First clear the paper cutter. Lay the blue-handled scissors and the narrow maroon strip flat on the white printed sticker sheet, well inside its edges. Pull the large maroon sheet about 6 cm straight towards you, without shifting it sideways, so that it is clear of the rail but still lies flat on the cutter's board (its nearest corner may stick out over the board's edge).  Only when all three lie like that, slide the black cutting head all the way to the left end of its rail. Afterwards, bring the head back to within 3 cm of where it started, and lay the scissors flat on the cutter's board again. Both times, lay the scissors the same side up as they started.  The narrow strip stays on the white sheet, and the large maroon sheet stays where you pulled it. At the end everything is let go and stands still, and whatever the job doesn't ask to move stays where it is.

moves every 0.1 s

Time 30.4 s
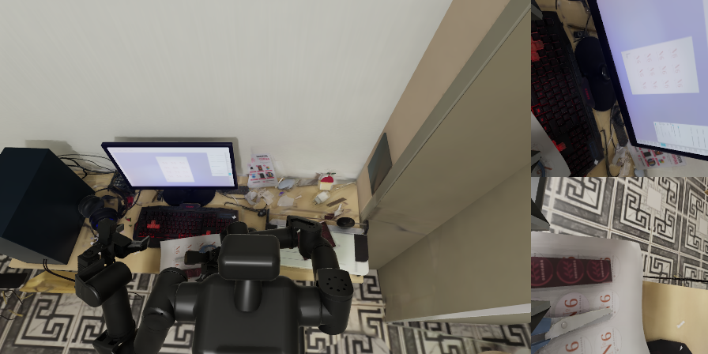C560 R430809315438578491487502599065e543756329 L385755340531558575592502460107e396770245

R504485504
R502498501
hold
hold
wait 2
R500499501e501501499
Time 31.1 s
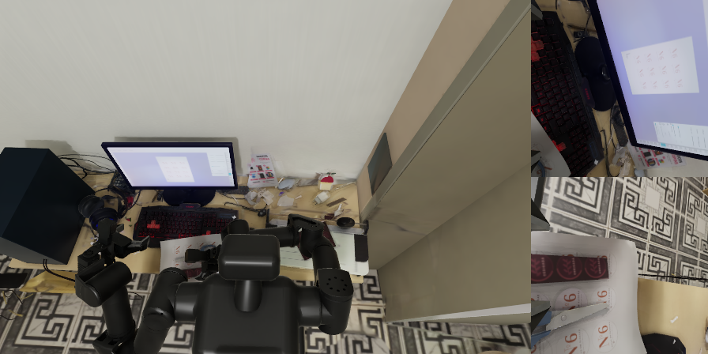C560 R431805316438578492488500599065e544755330 L385755340531558575592502460107e396770245

R497494504499501503500e503504497
R494488508496503507500e507508494
R493483512493504509500e511513490
R494479518493505512500e514516487
R496474525493506514500e518518484
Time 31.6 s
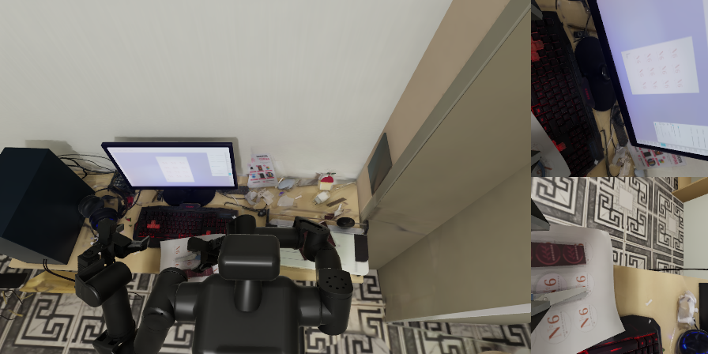C560 R428797321428569490491505599065e548758328 L385755340531558575592502460107e396770245

R504474532492507515500e521520480
R512473540493508516500e523522476
R523477546495508515500e526522472
R535482549497508514500e528521469
R548488550499509512500e530520465
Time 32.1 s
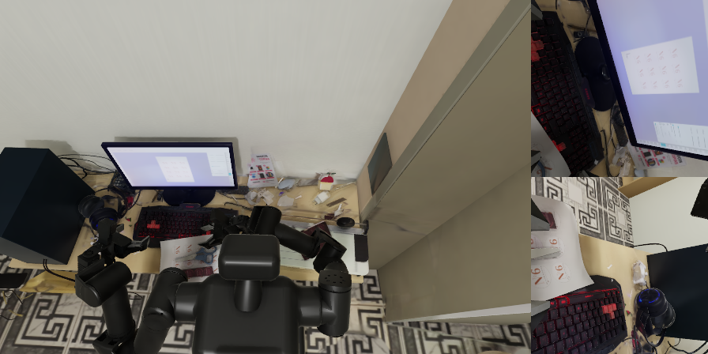C560 R437783345411545495501513599065e561768315 L385755340531558575592502460107e396770245

R561497548501509509500e532518462
R571504542503508505500e532515460
R581513535504507501500e532511458
R588518526504505497500e532508457
R593524516504504493500e531504457
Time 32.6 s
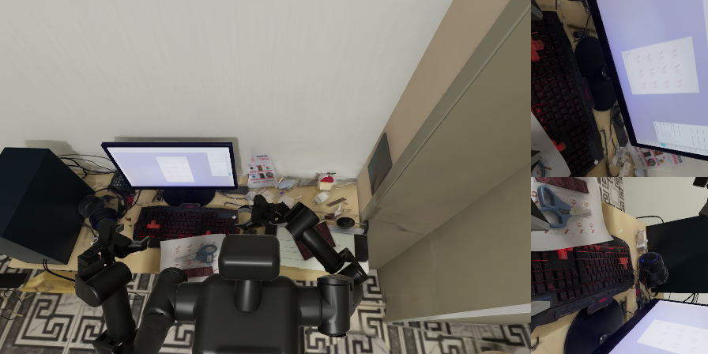C560 R471785364409540506509506599065e576774299 L385755340531558575592502460107e396770245

R595526506504503489500e531500457
R595529496503501486500e530496458
R593527488501500483500e528493461
R589526482500500481500e525490464
R582521478499499481500e523489467
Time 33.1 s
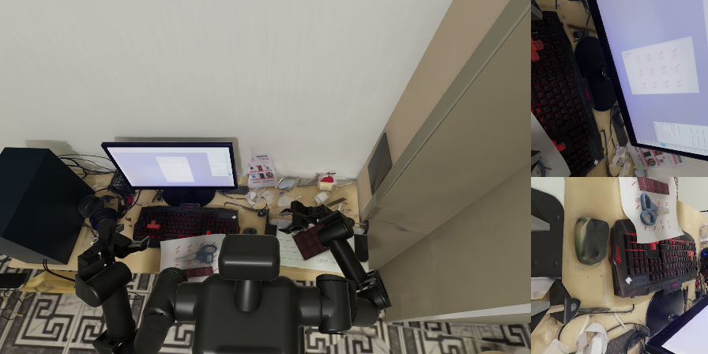C560 R521797363424565509508496600065e592771280 L385755340531558575592502460107e396770245

R576518475497498482500e520488471
R568513475496498483500e517487476
R558510477496498484500e515488480
R546507480496498487500e511490485
R533505484496499491500e508492489
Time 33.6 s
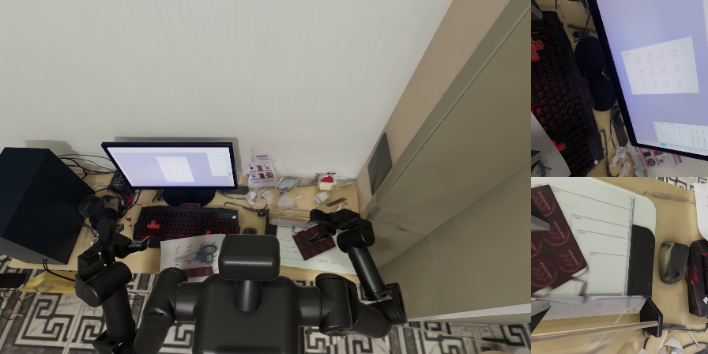C560 R551801354444583503504499600065e600765270 L385755340531558575592502460107e396770245

R519503489497500495500e505495492
R508503494e502498496
R502503497
R501503497
R501502497
R501502498
R501502498
R501502498
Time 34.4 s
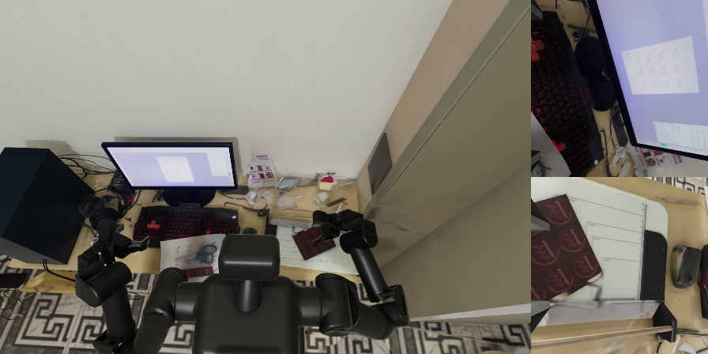C560 R554802353447585502503500600065e601764269 L385755340531558575592502460107e396770245

R501502498
hold
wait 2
R501515501500500500494
R501530501500500500494
R499538499e500499498
